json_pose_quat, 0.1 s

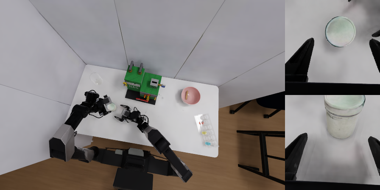R 333 186 40, 24 94 -26, 97 -26 -2, 91. L 347 258 126, 30 -30 -91, -80 -60 -7, 88. Camera 235 -16 952, 27 4 -96, 16 -99 0
{"right": {"position": [0.333, 0.186, 0.040], "rotation": [0.378, -0.632, -0.478, -0.479], "gripper": 0.091}, "left": {"position": [0.347, 0.258, 0.126], "rotation": [0.065, 0.869, -0.444, 0.208], "gripper": 0.088}}

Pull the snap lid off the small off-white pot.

{"right": {"position": [0.338, 0.188, 0.059], "rotation": [0.380, -0.617, -0.475, -0.499], "gripper": 0.092}, "left": {"position": [0.349, 0.253, 0.116], "rotation": [0.078, 0.863, -0.461, 0.190], "gripper": 0.087}}
